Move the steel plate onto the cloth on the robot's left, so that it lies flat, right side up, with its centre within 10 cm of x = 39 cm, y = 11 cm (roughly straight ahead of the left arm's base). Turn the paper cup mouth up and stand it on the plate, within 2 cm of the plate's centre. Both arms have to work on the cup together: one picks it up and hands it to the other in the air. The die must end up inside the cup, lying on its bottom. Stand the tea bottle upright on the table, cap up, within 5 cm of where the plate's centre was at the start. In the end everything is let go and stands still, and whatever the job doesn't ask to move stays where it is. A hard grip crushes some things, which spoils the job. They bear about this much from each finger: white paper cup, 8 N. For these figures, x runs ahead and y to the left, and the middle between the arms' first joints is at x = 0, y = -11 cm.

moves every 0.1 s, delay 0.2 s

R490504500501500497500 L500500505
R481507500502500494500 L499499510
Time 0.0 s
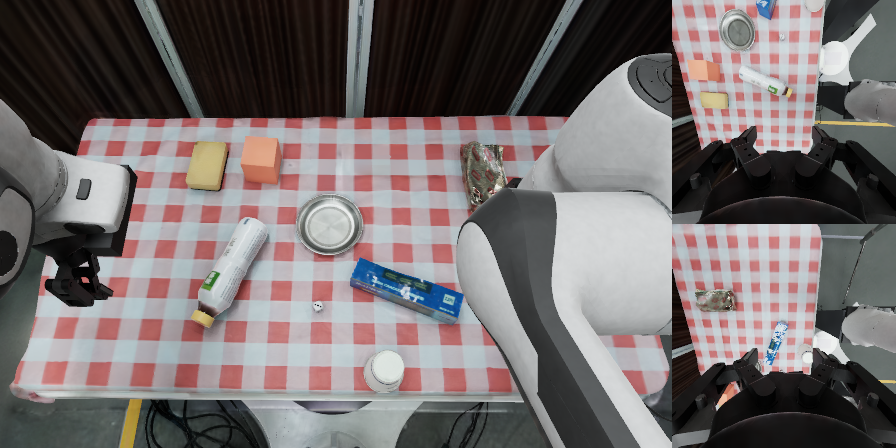C566 R554640298501600502503502400085e557559178 L428642297499600501502501400084e431558178

R459516499504498488500 L499499525
R446521498506497485500 L498499535
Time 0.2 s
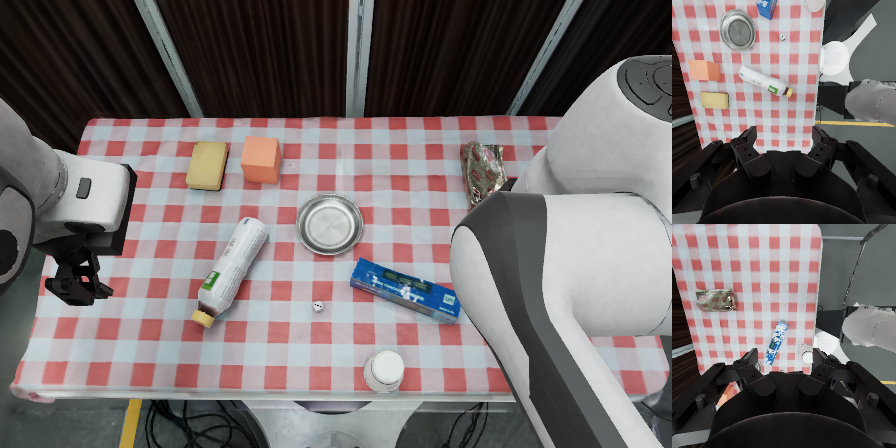C566 R552641298503600503503503400085e557559178 L428642298499600501502501400084e431558179

R436525498507495484500 L497498545
R437525500507494486500 L496497547
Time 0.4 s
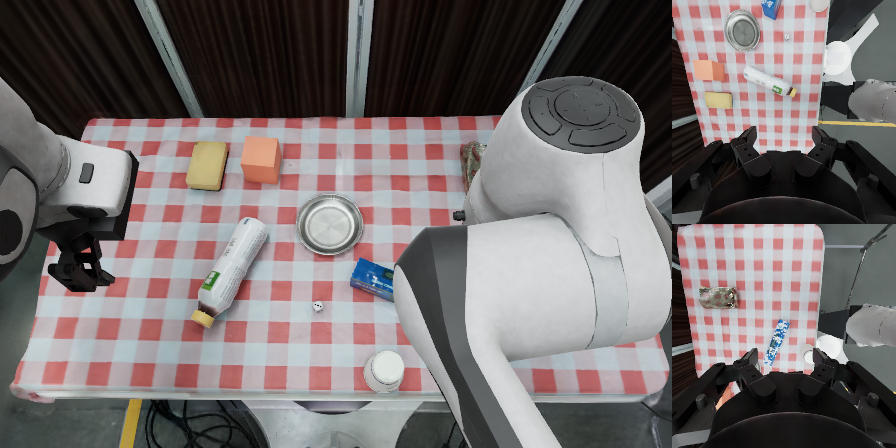C566 R542644298512599506506506400085e555559177 L427641304499600502502502400084e431556185

R438524504507492488500 L496496541
R438524504507490489500 L497498533
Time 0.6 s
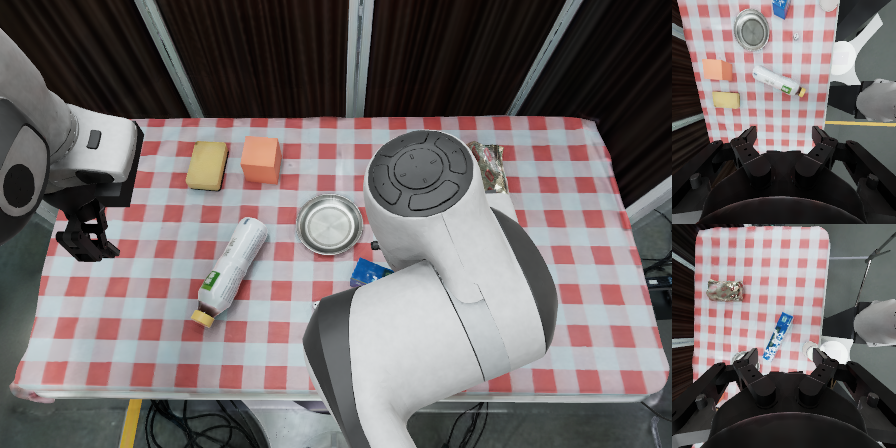C566 R528650296523596513511510401085e553559179 L427641313499600501502501400084e431553195

R437526505506487491500 L498498520
R438528507505486492500 L499499513
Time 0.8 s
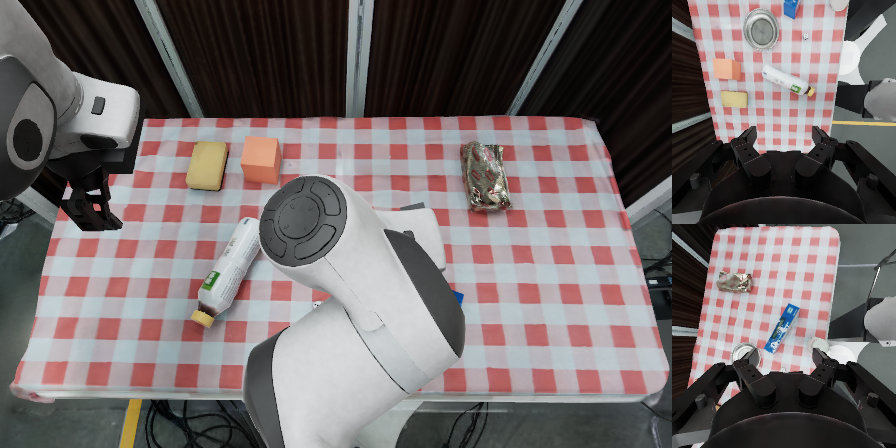C566 R515655297530593520520514403085e550556184 L426641321499600501502501400084e431551203

R440530512504484493500 L499500505
R440530515503482493500
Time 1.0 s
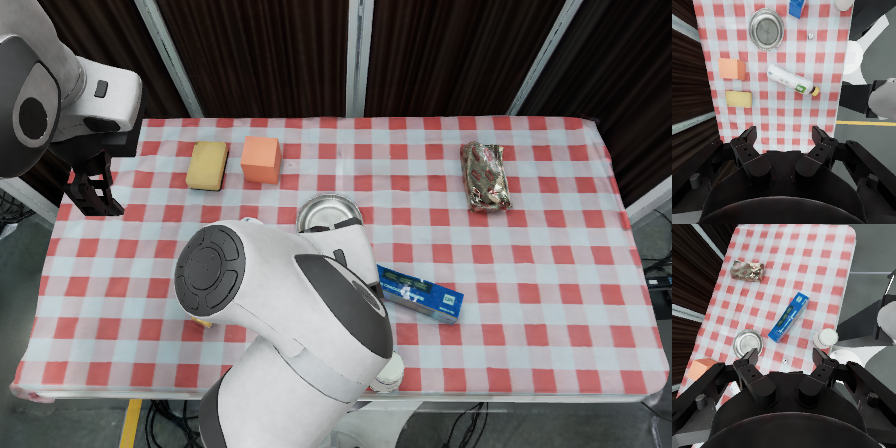C566 R501660297533590527531517407085e546554192 L426640325499600501502501400084e431551207

R441532517502479494500
R441534519500478495500
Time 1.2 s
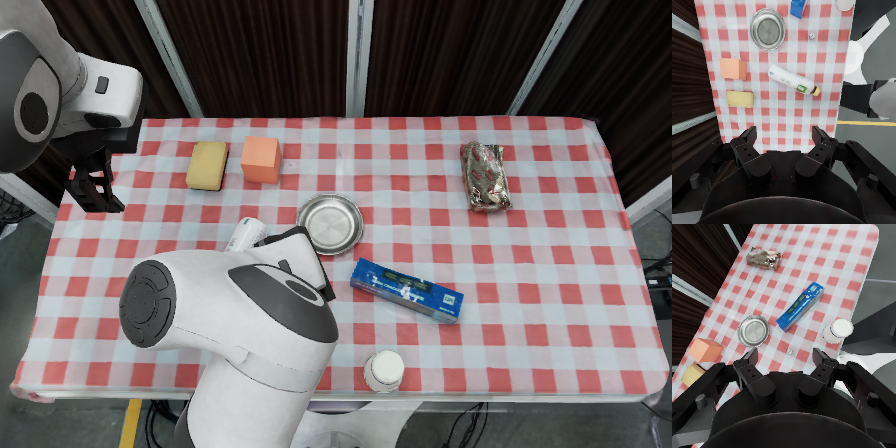C566 R489667298534588534545517412085e541553204 L426640326499600501502501400084e431551208

R443536521498476495500
R443535524496474494500
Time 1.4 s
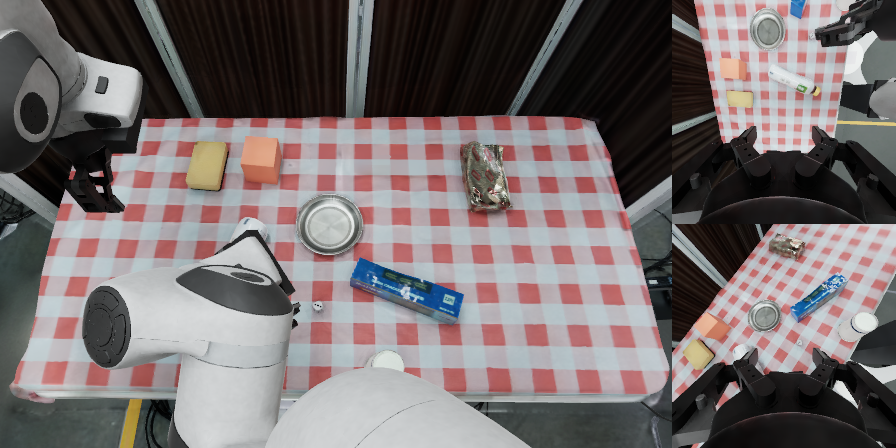C566 R476674301531586541560515421085e539553222 L426640326499600501502501400084e431551208

R448532521495475494500
R452528518495476494500
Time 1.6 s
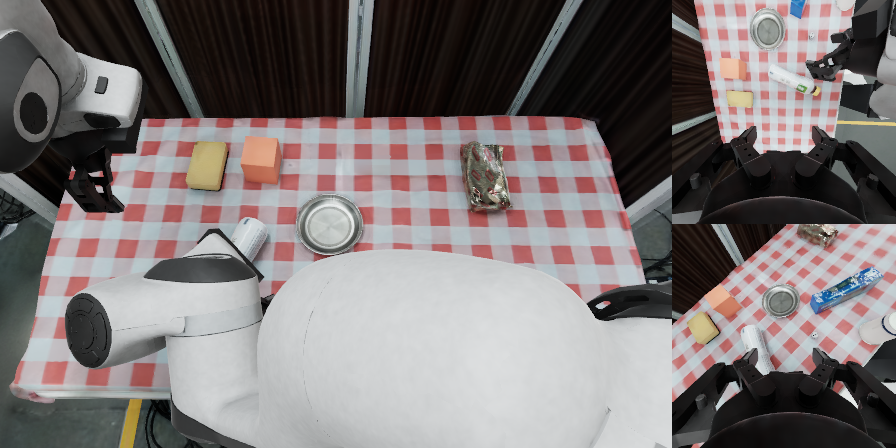C566 R464682305526586544575511434085e538558243 L426640326499600501502501400084e431551208

R468518513496484496500
R482512509497491497500
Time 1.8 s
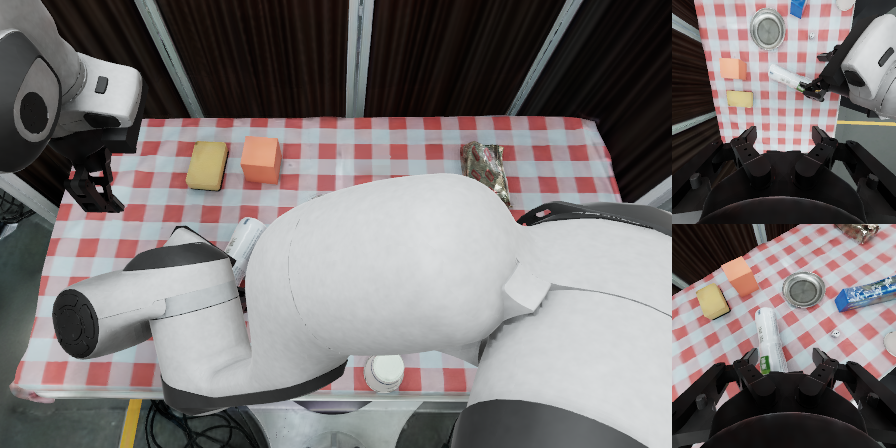C566 R453688309522587545586505450085e535566257 L426640326499600501502501400084e431551208

R494503505499496498500
R497500501
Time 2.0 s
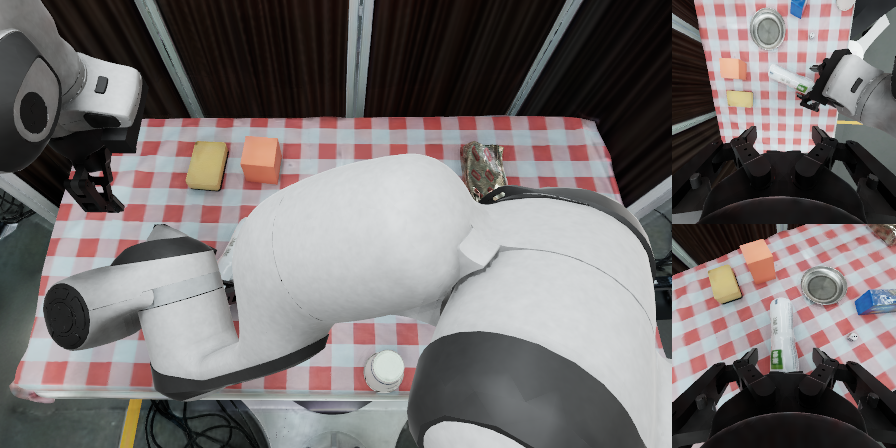C566 R447692311519588544591501459085e532571263 L426640326499600501502501400084e431551208

hold
hold
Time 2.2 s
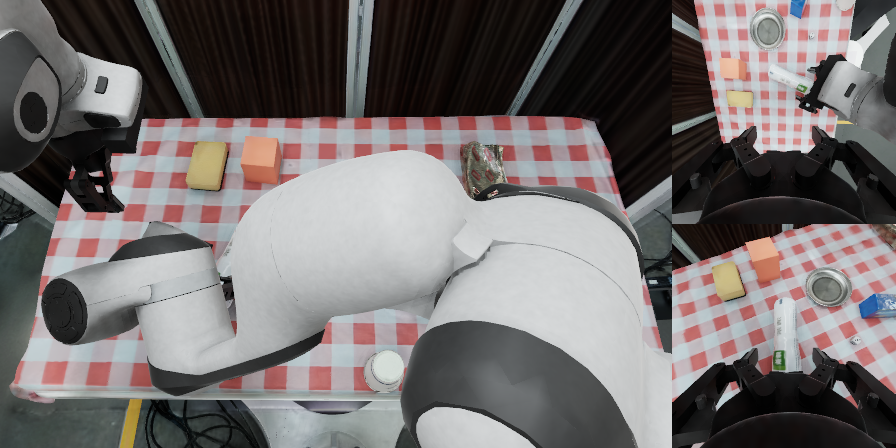C566 R446692312519588544592500461085e532572264 L426640326499600501502501400084e431551208

hold
hold
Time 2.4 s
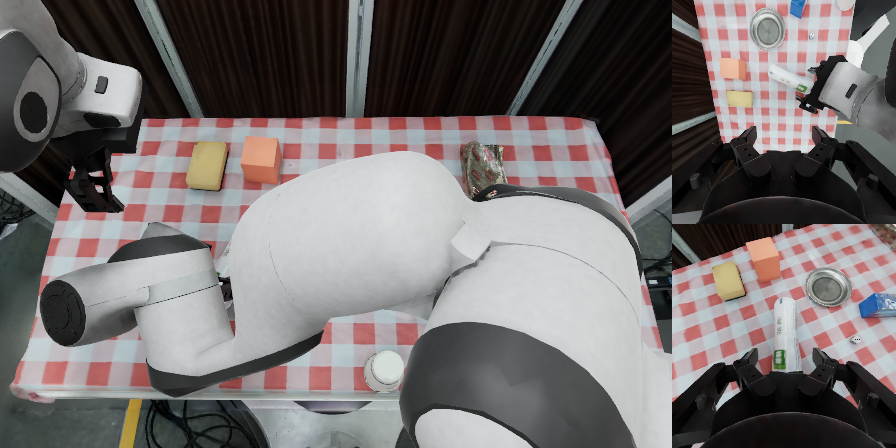C566 R446692312519587544592500461085e531572264 L426640326499600501502501400084e431551208

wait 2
R502520503
R503539505500499500500
R504547509
R503536512
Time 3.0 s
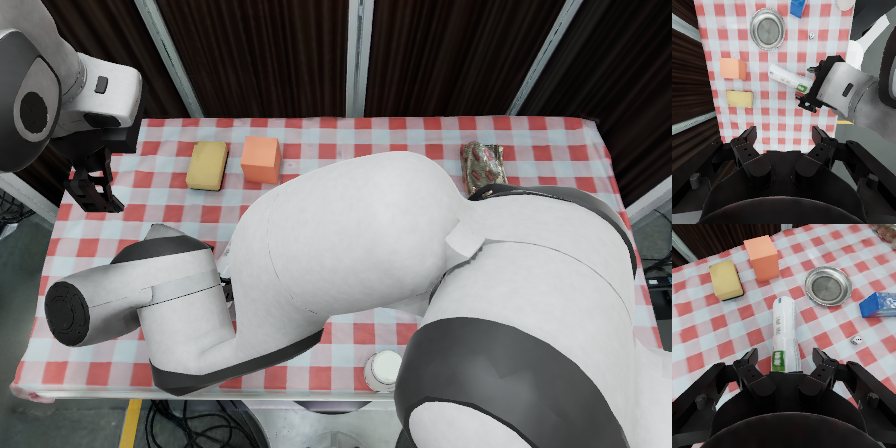C566 R447697312520587544592499460085e530574265 L426640326499600501502501400084e431551208

R501516511501500501460
R499508504500500501460
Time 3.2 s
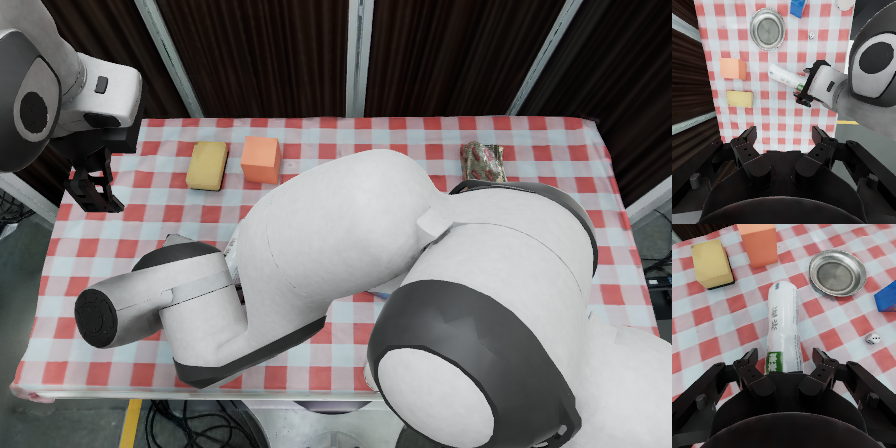C566 R449709315519588544592499461085e528579270 L426640326499600501502501400084e431551208

R499503501500499500460
R499500501500499500460
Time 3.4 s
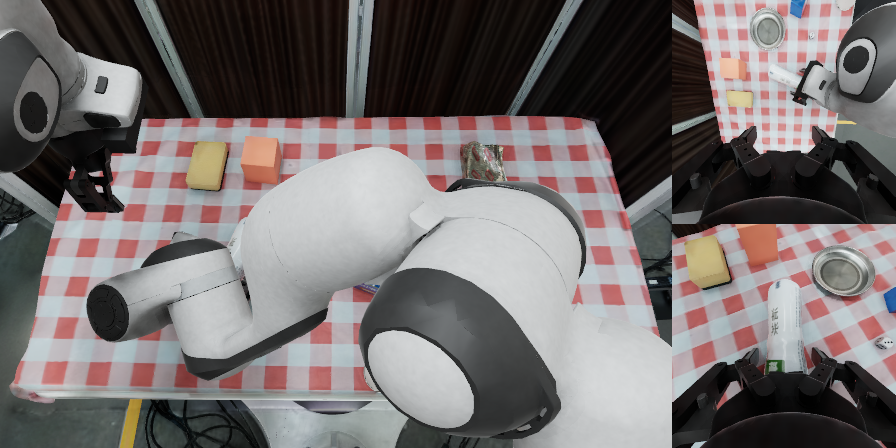C566 R449710316519588544592500461077e528581271 L426640326499600501502501400084e431551208

R499500501500500500460
R499500501500500500460
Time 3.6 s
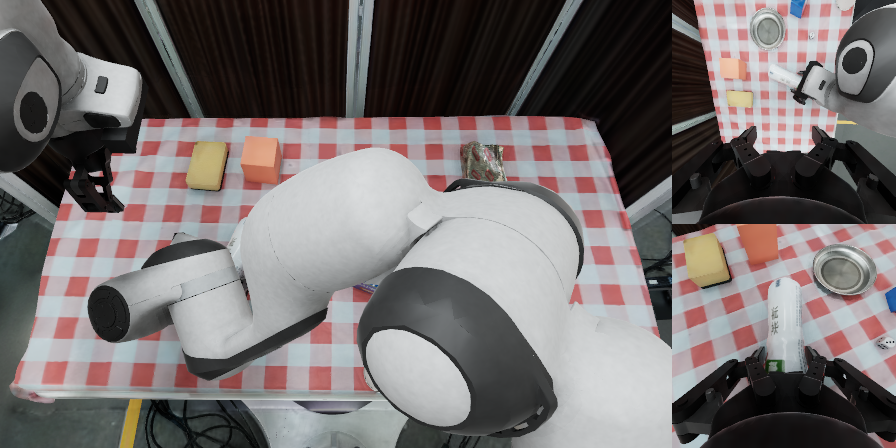C566 R449711316519588544592500461061e527581272 L426640326499600501502501400084e431551208

R499500501500500500460
R499491500500500500460 L502504503499498499500
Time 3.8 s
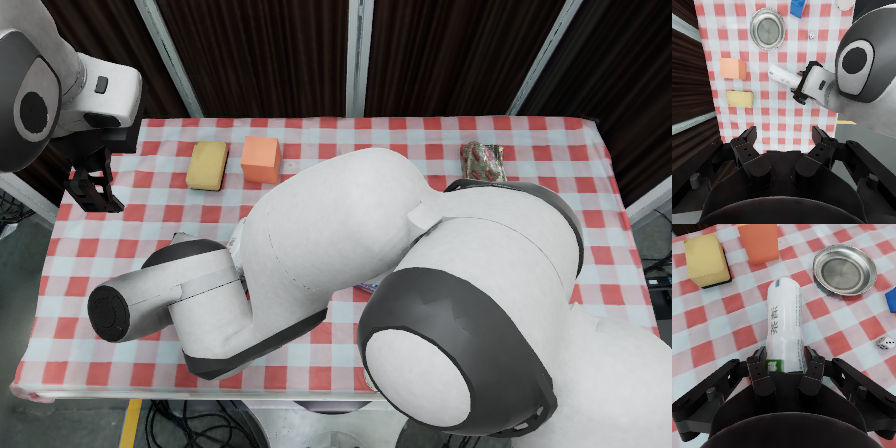C566 R448711316519588544592500461060e527581272 L426640326499600501502501400084e431551208

R499483500 L505509505497495498500
R502468499496499506490 L511521513494490495500
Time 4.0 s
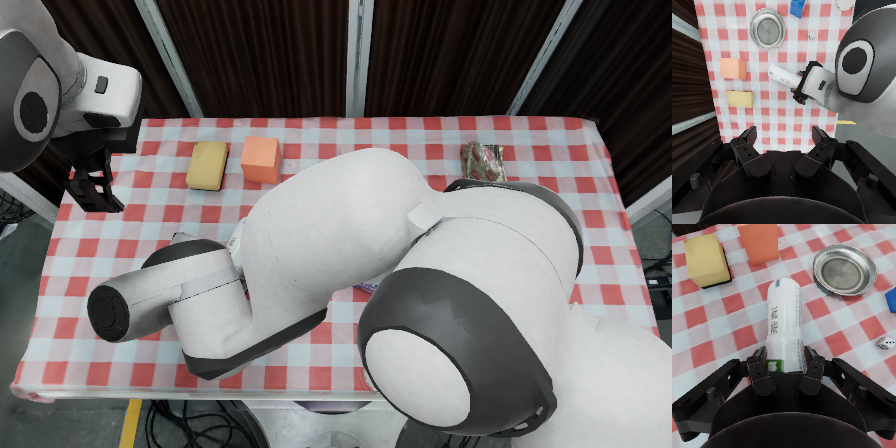C566 R448711316519588544592499461059e527581271 L426641326499600501502501400084e431551209

R506459497491498512490 L516528519491486494500
R519457494485499517490 L519535524489483492500
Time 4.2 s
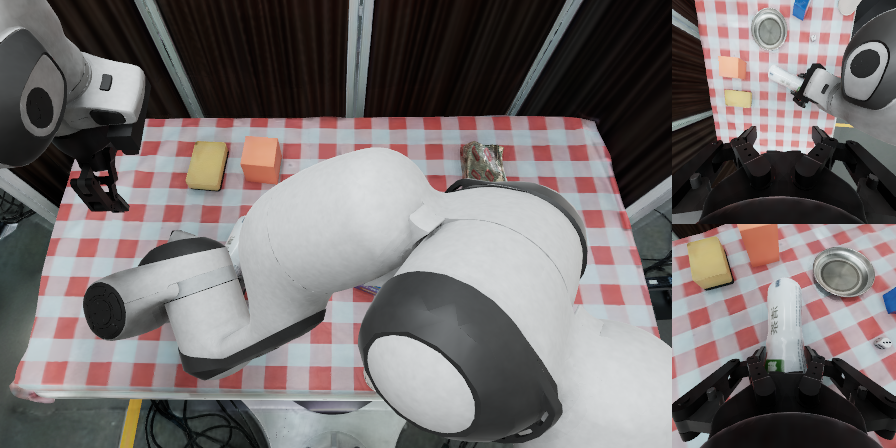C566 R448707315518588543592500461059e529579270 L427643327502600498508498400084e430551213

R526460490481501519490 L521535525489482492500
R525465484480501519490 L522535524489482492500
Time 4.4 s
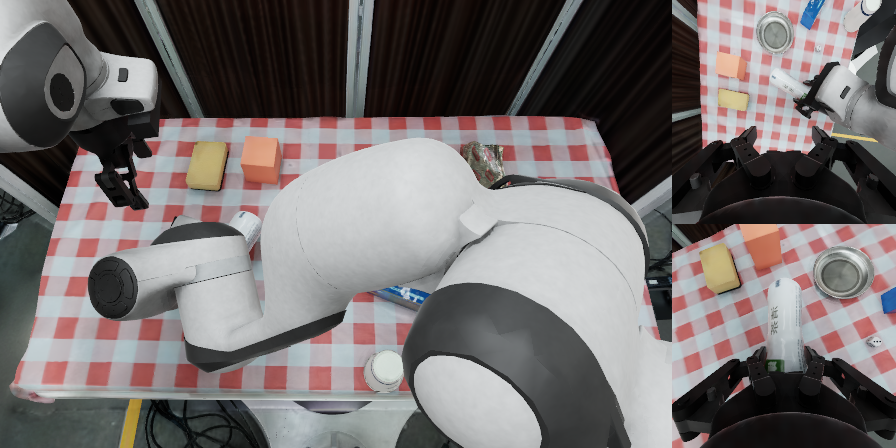C566 R449699315508593536592507461059e536572267 L430650332507599491519490402084e430551223

R525467484480502517490 L523535522489481492500
R525469486478503516490 L526535521489481491460
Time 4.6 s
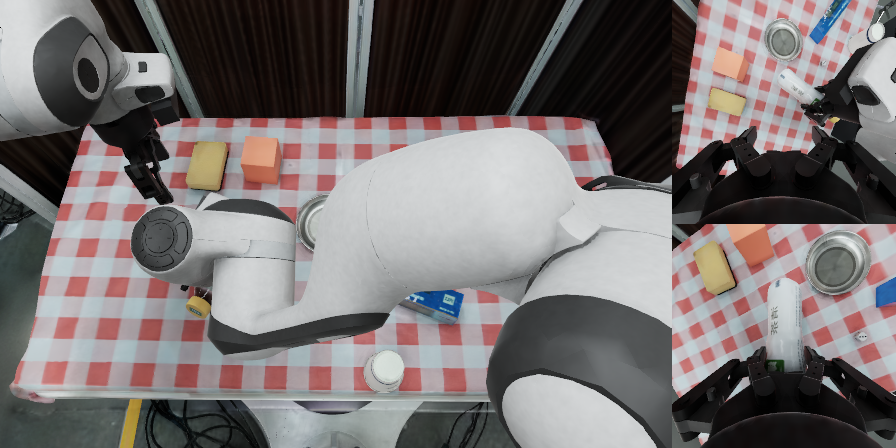C566 R454691313494597522590515459059e547567262 L434659337515598484532480407084e430554234

R523467489477503516490 L527535519489481491460
R523468494476503516490 L529535516489482491460
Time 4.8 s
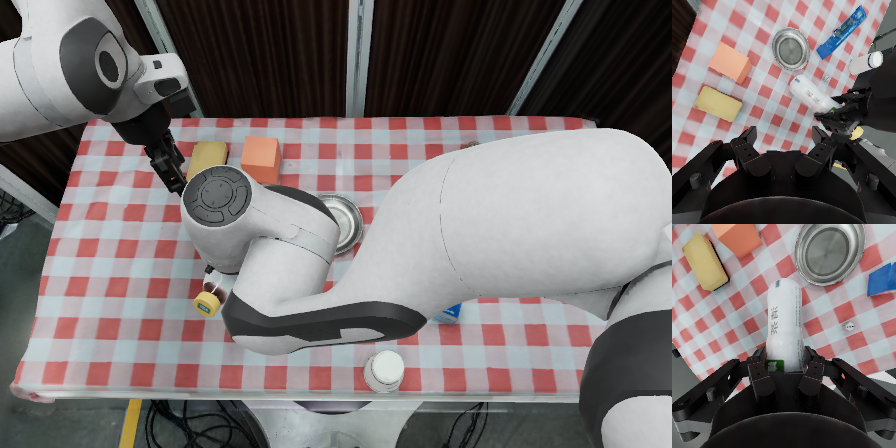C566 R459685310483598507587518454059e559564260 L439667341523595479543470415083e430557245

R521469495475503515490 L530535516489482491460
R518470499475503513490 L531534513489481492460
